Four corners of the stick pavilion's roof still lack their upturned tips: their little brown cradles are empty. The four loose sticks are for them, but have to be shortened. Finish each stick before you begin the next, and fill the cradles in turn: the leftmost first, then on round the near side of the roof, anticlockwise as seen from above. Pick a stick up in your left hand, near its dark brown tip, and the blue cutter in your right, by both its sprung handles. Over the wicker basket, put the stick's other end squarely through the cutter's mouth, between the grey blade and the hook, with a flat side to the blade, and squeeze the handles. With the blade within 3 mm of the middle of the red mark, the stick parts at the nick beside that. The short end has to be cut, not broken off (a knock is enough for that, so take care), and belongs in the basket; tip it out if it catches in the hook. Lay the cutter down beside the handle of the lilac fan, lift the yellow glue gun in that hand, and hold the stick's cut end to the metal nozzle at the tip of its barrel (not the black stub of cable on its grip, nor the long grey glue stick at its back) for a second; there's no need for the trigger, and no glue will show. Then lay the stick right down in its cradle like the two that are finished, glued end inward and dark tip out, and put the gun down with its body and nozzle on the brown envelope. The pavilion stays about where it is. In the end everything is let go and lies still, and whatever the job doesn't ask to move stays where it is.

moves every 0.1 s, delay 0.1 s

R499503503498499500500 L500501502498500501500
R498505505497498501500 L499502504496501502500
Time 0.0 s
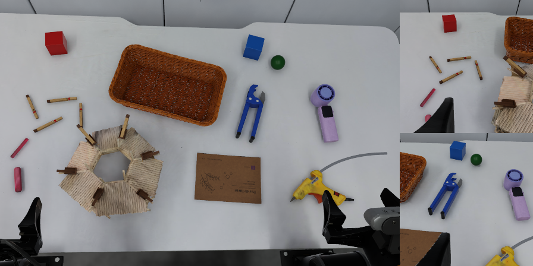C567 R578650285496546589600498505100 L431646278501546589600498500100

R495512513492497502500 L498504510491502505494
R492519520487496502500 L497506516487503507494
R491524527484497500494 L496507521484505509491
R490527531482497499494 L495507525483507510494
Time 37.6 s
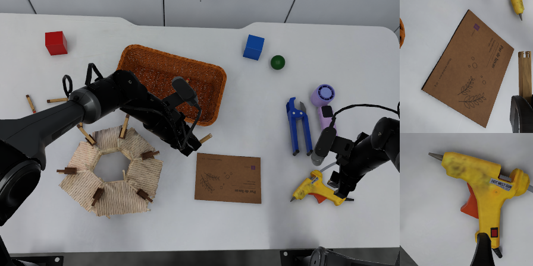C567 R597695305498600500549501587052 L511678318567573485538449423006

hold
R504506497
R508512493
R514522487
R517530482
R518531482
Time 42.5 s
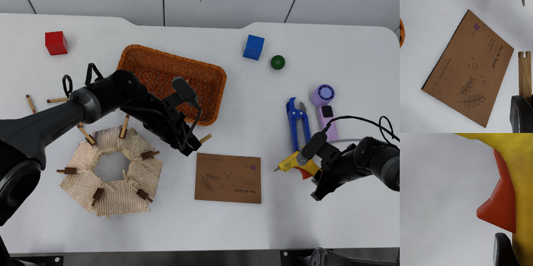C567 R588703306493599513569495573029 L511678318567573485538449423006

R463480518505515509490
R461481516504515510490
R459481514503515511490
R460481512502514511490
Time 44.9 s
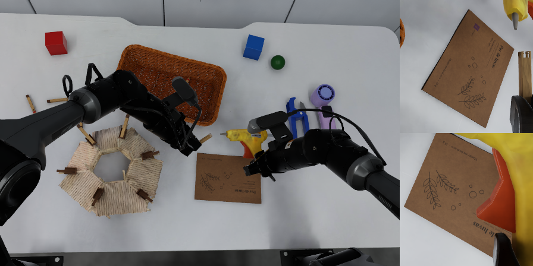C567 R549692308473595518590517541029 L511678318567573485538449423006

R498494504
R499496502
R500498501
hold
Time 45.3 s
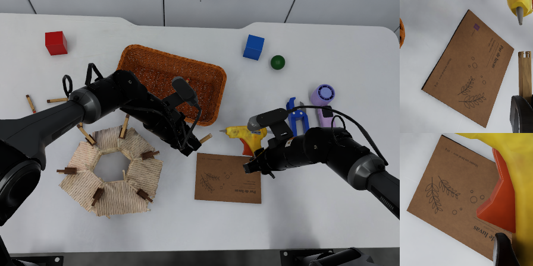C567 R548691310473594519589517542029 L511678318567573485538449423006

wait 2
L501500500
L503500501
L507500503
L508501504
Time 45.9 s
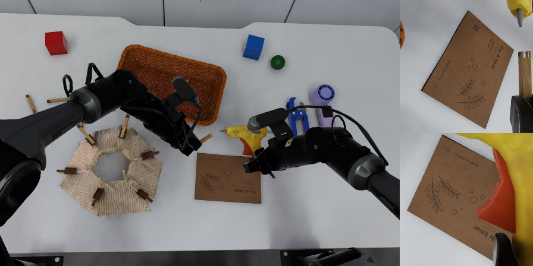C567 R548691310473594519589517542029 L512677318567573486538450422006

L508503504
L507506503
L507506502
L506506502
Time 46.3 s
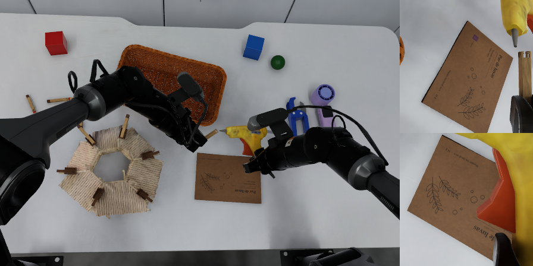C567 R548691310473594519589517542029 L515676320568573487538450422006

L505506501
L503506501
L502507499
L500507499
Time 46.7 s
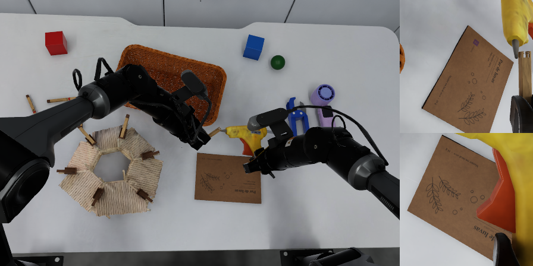C567 R548691310473594519589517542029 L516676321568573487538450422006

L500507498
L500507498
L500507498
L500506498
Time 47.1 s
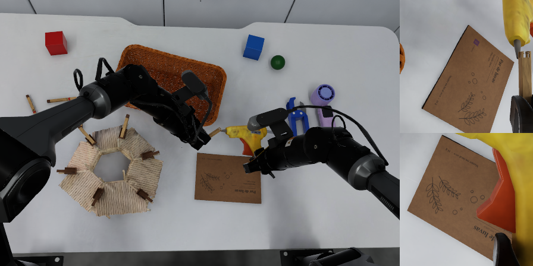C567 R548691310473594519589517542029 L517676321567573487538450422006

L500504499
L499503499
L499502499
hold
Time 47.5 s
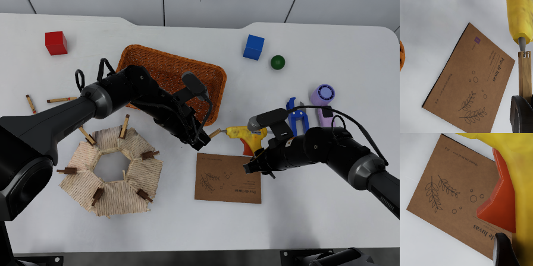C567 R548691309473594519589517542029 L517677321567573486539450423006

hold
hold
hold
hold
hold
hold
L500500500
L501500500
hold
L501501500
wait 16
R503501500 L497500499
R506502501 L493500498501500500494
R508505499499500499490 L481495497505501501494
R511508497497502498490 L469490497508501502494
R508513493494506497490 L460484500512502503494
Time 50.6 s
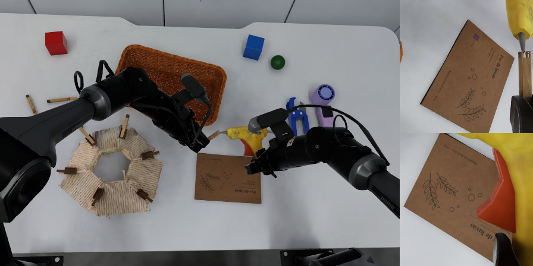C567 R550691310473594520589516543029 L513678318565574485538451422006

R503519487492506495490 L457475506516502502494
R500522484490505493490 L460473509517502502494
R496526481489504491490 L459474509518502503494
R493530479488504489490 L457476508518502504494
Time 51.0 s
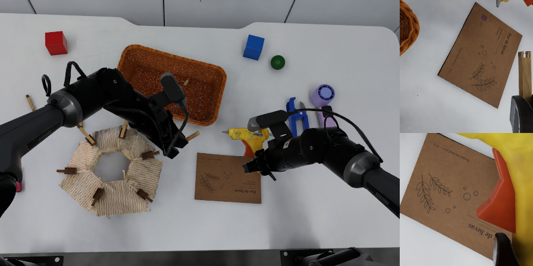C567 R549695308479597515592514536029 L501672318562578494537464414006

R493530479488504489490 L458478506518502504494
R494531481489504489490 L457479505518502505494
R495531484490503489490 L455481503518502506494
R496528487492502490490 L457483502517502506494
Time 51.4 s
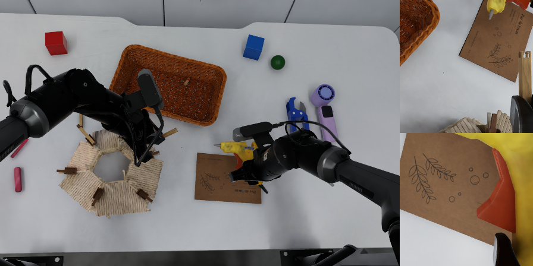C567 R546704302490599506595508530029 L488667316556582504534481408006

R498525490494502491490 L456485501517502507494
R500523492496501493490 L454487500517501508494
R502521493496500494490 L456488499516501508494
R503516494497500495490 L456491497515501510494
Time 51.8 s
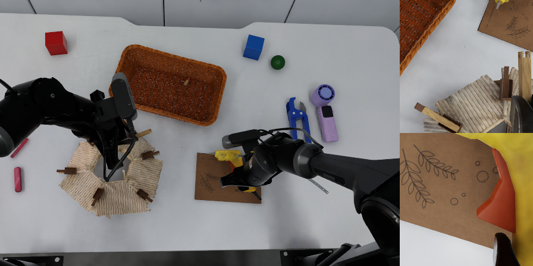C567 R544710301496600503596503528029 L477664314550586513532496405006

R504512494497499496490 L455493496515502511494
R505510495498499497490 L456494496514501511494
R505508495498499497490 L455497494514502511494
R505506494497499497490 L455500492513502512494
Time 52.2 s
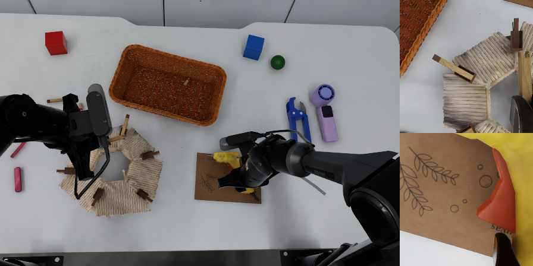C567 R543713301497600503596502528029 L462664310539589524528513405006

R506505492497499497490 L456502491512502513494
R506505492497499497490 L457505490510502513494
R506505493497499497490 L456507489509502514494
R506505492497499497490 L457508488508502514494
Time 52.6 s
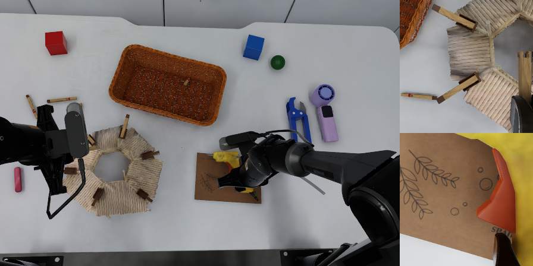C567 R544713301497600503596502528029 L451666306528592529523523405006

R506504493497499497490 L470504493507501510494
R505503494497499498490 L474506494504501509494
R504502494 L476507495503501509494
R503501496 L475508494502501509494
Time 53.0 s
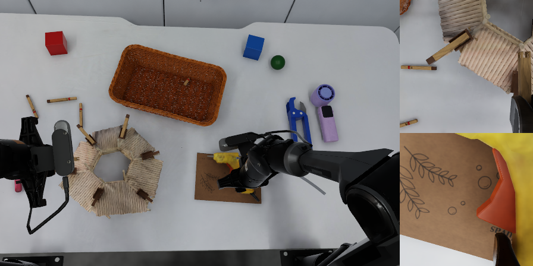C567 R544714301498600502596501528029 L442670302518594530516527405006

R503501496 L478507495502501508494
R502500497 L483504497502501506494
R501500498 L486503498501501504494
L488503500500501504494
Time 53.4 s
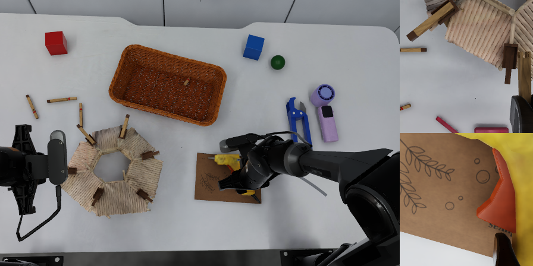C567 R545714300499600500596500528029 L436674299511596528512526404006

L489504499499501503494
L490506498498500503494
L490507498497500503494
L493505498498500503494
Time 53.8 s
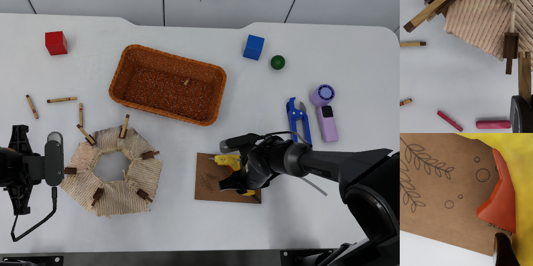C567 R545714300500600500596500529029 L434675299508596526510526404006

L494504499497500502494
L496505500496500501494
L497503500497500501494
L497499502
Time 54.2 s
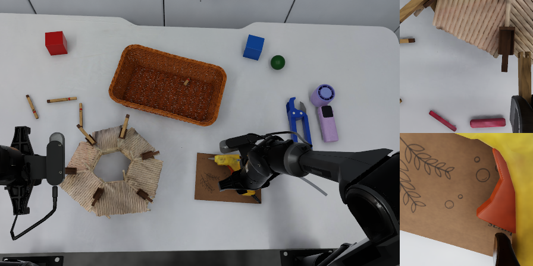C567 R545714300500600500596500529029 L433677298507598521509520403006

L497497503
L497497502
L497497502
L497497502
L497497501
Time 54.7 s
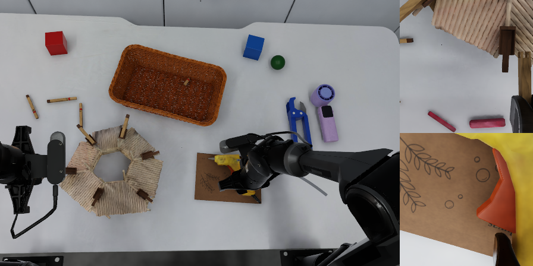C567 R545714300500600500596500529029 L433677299507598521509520403006

L498498501
hold
hold
hold
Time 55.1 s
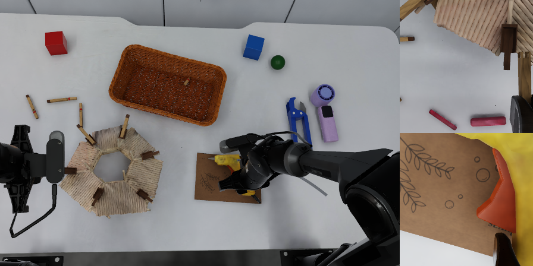C567 R545714300500600500596500529029 L432677299507598521509521403006

hold
L502502502498500499494
L503505503496500499494
L505510506493500498494
L508514507491500497494
L508514506491500497494
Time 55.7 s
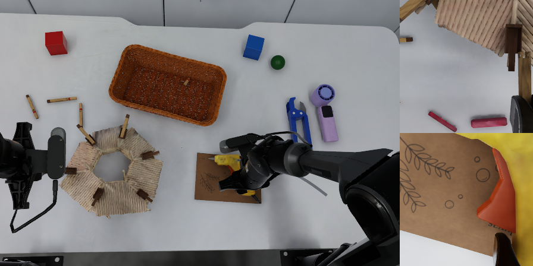C567 R545714300500600500596500529029 L433679301507598516508515402006

L507512504493500498494
L505511501493500498494
L504511500493500498494
L504508499495500498494
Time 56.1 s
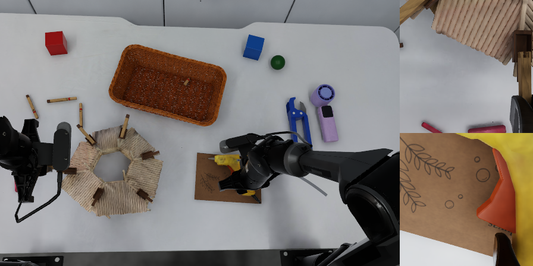C567 R545714300500600500596500529029 L433682302508599509508508401006

L504508499495500498494
L503509499494500499494
L504509499494500499494
L505508499495499499494
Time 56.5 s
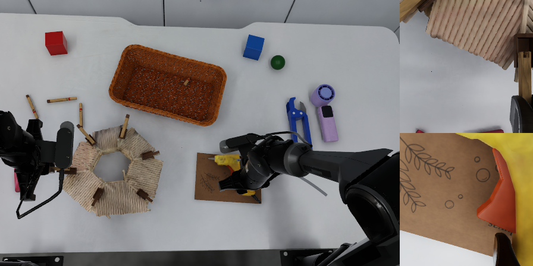C567 R545714300500600500596500529029 L434684302509600504507503400006

L505506499496499499494
L506505500497499499494
L506504500
L507504500
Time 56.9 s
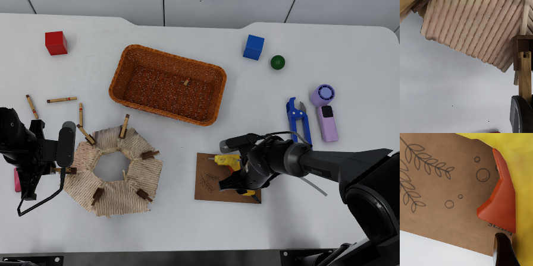C567 R545714300500600500596500529029 L434685302509600501506500400006

L506503500
L505503500
L504503500
L504503500
